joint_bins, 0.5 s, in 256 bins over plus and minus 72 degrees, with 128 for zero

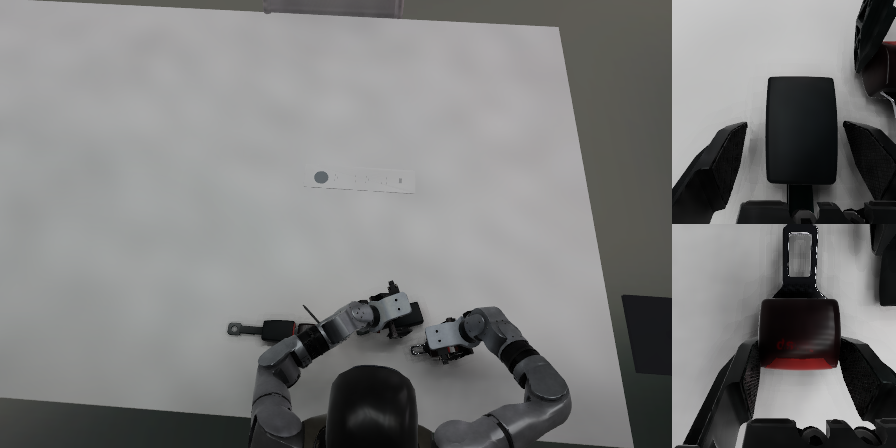R joints -59 -69 79 10 18 -4 55, 234 -181 18, -9 34 -94, 96 26 0, 51. L joints -51 17 -51 15 -25 38 -22, 297 -94 25, 26 -72 -65, -94 -33 -1, 71. Camera -2 51 1121, 43 3 -90, 7 -100 1

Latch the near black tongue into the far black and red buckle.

128 128 128 128 128 128 128 101 129 128 128 128 128 127 128 101
